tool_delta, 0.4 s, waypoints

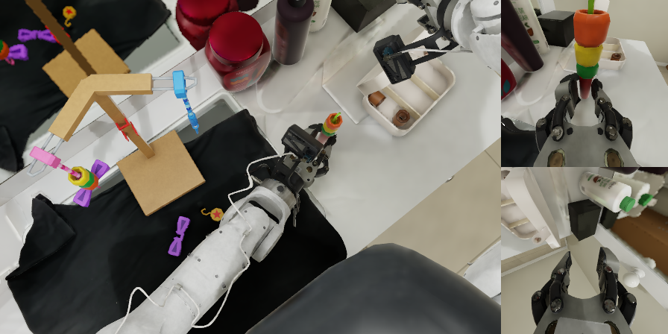R 273 709 429, -18 80 58, -58 -56 59, 49. L 148 918 265, 60 18 78, 80 -3 -60, 21. Camera 980, 0 98 21, 100 0 0

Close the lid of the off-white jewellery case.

R467456502513496560501 L500500500500500500479
